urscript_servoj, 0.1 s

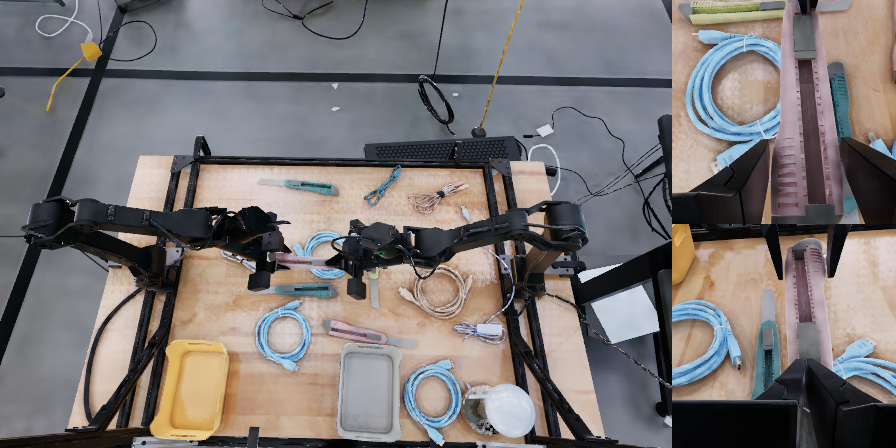R joints -2 100 53 16 -2 2, 16 22 117, 1 85 -53, 100 -1 -1, 0. L joints 8 72 40 -18 5 6, 25 128 113, -1 -65 -76, -100 0 1, 35. Camera -295 4 1033, 41 1 -91, 2 -100 0
servoj([-0.0269, 1.7394, 0.9176, 0.2774, -0.0266, 0.0307]) # right
rq_move(255) # right
servoj([0.1427, 1.2520, 0.6967, -0.3157, 0.0844, 0.1104]) # left
rq_move(142) # left

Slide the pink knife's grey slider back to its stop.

servoj([-0.0256, 1.7899, 0.9792, 0.2669, -0.0263, 0.0315]) # right
rq_move(255) # left
